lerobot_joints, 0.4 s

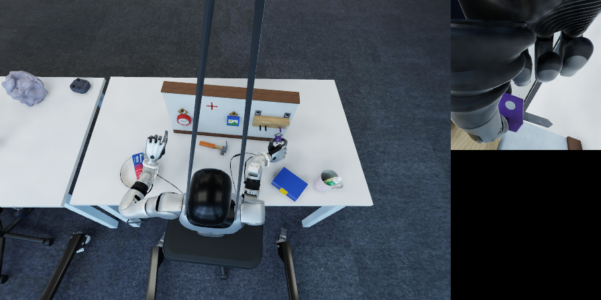R joints -16 1 -8 -10 -21 54 -39, 384 -255 147, 100 5 8, 4 -99 12, 27, tips -40 74 129, -38 114 129, -32 75 77, -47 78 73, -57 81 60. L joints 9 62 -18 -5 44 11 65, 311 236 219, 93 -34 -17, 10 -22 97, 34, tips 13 74 132, 10 121 131, 14 81 76, 29 84 75, 42 84 66. Camera -196 -47 1057, 48 3 -88, 9 -100 2
{"right_j1.pos": -16.3, "right_j2.pos": 1.0, "right_j3.pos": -8.1, "right_j4.pos": -10.2, "right_j5.pos": -21.3, "right_j6.pos": 54.0, "right_j7.pos": -38.7, "right_grip.pos": 32, "right_thumb_x.pos": -39.9, "right_thumb_y.pos": 73.7, "right_thumb_z.pos": 129.3, "right_index_x.pos": -38.1, "right_index_y.pos": 113.5, "right_index_z.pos": 128.8, "right_middle_x.pos": -32.4, "right_middle_y.pos": 75.1, "right_middle_z.pos": 77.3, "right_ring_x.pos": -47.2, "right_ring_y.pos": 78.0, "right_ring_z.pos": 73.1, "right_little_x.pos": -57.0, "right_little_y.pos": 80.8, "right_little_z.pos": 60.0, "left_j1.pos": 8.9, "left_j2.pos": 61.8, "left_j3.pos": -18.1, "left_j4.pos": -4.7, "left_j5.pos": 43.5, "left_j6.pos": 10.9, "left_j7.pos": 65.3, "left_grip.pos": 40, "left_thumb_x.pos": 12.5, "left_thumb_y.pos": 73.9, "left_thumb_z.pos": 132.5, "left_index_x.pos": 10.4, "left_index_y.pos": 121.0, "left_index_z.pos": 130.9, "left_middle_x.pos": 13.9, "left_middle_y.pos": 81.5, "left_middle_z.pos": 76.5, "left_ring_x.pos": 29.1, "left_ring_y.pos": 83.9, "left_ring_z.pos": 74.8, "left_little_x.pos": 42.4, "left_little_y.pos": 84.5, "left_little_z.pos": 66.2}

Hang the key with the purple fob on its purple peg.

{"right_j1.pos": -21.8, "right_j2.pos": 1.5, "right_j3.pos": -12.7, "right_j4.pos": -1.2, "right_j5.pos": -19.1, "right_j6.pos": 54.1, "right_j7.pos": -39.9, "right_grip.pos": 0, "right_thumb_x.pos": -39.8, "right_thumb_y.pos": 73.2, "right_thumb_z.pos": 129.6, "right_index_x.pos": -38.1, "right_index_y.pos": 113.4, "right_index_z.pos": 128.8, "right_middle_x.pos": -32.4, "right_middle_y.pos": 75.1, "right_middle_z.pos": 77.3, "right_ring_x.pos": -47.2, "right_ring_y.pos": 78.0, "right_ring_z.pos": 73.1, "right_little_x.pos": -57.0, "right_little_y.pos": 80.8, "right_little_z.pos": 59.9, "left_j1.pos": 8.9, "left_j2.pos": 61.8, "left_j3.pos": -18.1, "left_j4.pos": -4.7, "left_j5.pos": 43.5, "left_j6.pos": 10.9, "left_j7.pos": 65.3, "left_grip.pos": 42, "left_thumb_x.pos": 12.7, "left_thumb_y.pos": 74.5, "left_thumb_z.pos": 132.3, "left_index_x.pos": 10.5, "left_index_y.pos": 120.5, "left_index_z.pos": 130.8, "left_middle_x.pos": 13.9, "left_middle_y.pos": 81.5, "left_middle_z.pos": 76.4, "left_ring_x.pos": 29.1, "left_ring_y.pos": 83.9, "left_ring_z.pos": 74.8, "left_little_x.pos": 42.4, "left_little_y.pos": 84.5, "left_little_z.pos": 66.2}
